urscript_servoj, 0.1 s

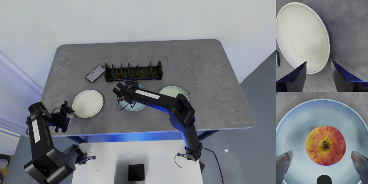R joints 53 118 92 -48 26 58, 334 10 73, 48 -8 -87, -15 -99 0, 90. L joints 38 64 41 -53 31 153, 220 360 100, 48 -27 -84, -73 41 -55, 38. Camera -96 -18 889, 49 0 -87, -3 -100 -1
servoj([0.9189, 2.0569, 1.6022, -0.8424, 0.4608, 1.0095]) # right
rq_move(1) # right
servoj([0.6709, 1.1097, 0.7188, -0.9164, 0.5332, 2.6747]) # left
rq_move(147) # left

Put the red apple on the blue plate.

servoj([0.9382, 2.0201, 1.6731, -0.9666, 0.4761, 1.0401]) # right
rq_move(0) # right
rq_move(146) # left
